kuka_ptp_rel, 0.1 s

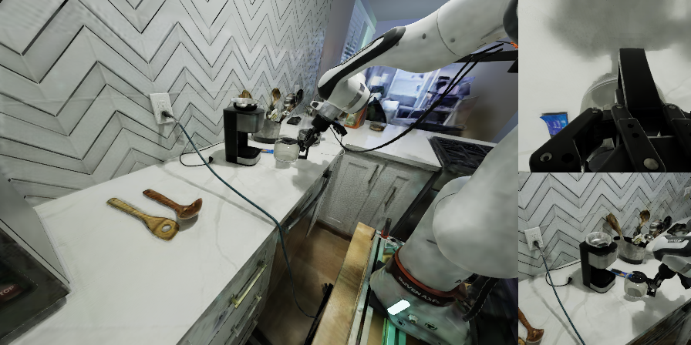R joints -7 -6 -28 -131 29 133 -83, 484 -253 99, 34 22 -92, -49 87 3, 26. Camera 197 456 409, 51 -67 -53, -77 -63 6

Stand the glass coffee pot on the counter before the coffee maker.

PTP_REL {A1 0.02, A2 0.16, A3 -0.16, A4 -0.51, A5 0.72, A6 0.50, A7 -0.88}
GRIP(0.1)
